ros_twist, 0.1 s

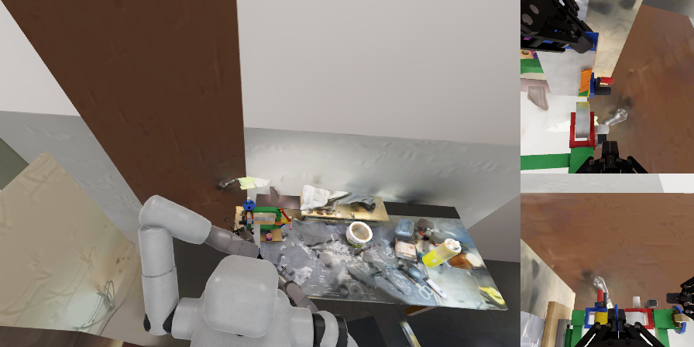R 330 21 123, 66 75 -2, 1 2 100, 2. L 391 61 220, 64 20 -74, -26 96 3, 0. Camera -102 -39 1193, 65 4 -76, 8 -100 2

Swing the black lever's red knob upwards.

right_twist: {linear: {x: 0.007, y: 0.008, z: -0.010}, angular: {x: 0.00, y: 0.00, z: 0.00}}
right_gripper: {position: 0.000}
left_twist: {linear: {x: 0.000, y: 0.000, z: 0.000}, angular: {x: 0.00, y: 0.00, z: 0.00}}
left_gripper: {position: 0.000}
